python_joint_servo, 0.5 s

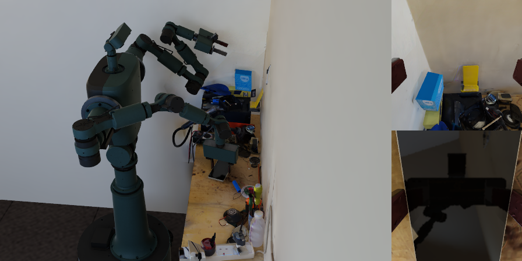R joints 1 127 71 37 31 51 -55, 447 12 19, 5 12 -99, 96 -28 1, 74. L joints -142 -91 126 -157 18 143 -19, 427 405 428, 93 1 -36, 0 -100 -3, 86. Camera 499 -1559 1298, -9 82 -56, 99 11 0
right.servo_j([0.015, 2.210, 1.240, 0.650, 0.540, 0.892, -0.968])
right.gripper.move(0.074)
left.servo_j([-2.477, -1.582, 2.203, -2.747, 0.320, 2.496, -0.327])
left.gripper.move(0.086)

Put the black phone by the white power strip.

right.servo_j([0.323, 2.122, 1.401, 1.029, 0.597, 0.823, -1.205])
right.gripper.move(0.060)
left.servo_j([-2.484, -1.582, 2.191, -2.740, 0.309, 2.494, -0.325])
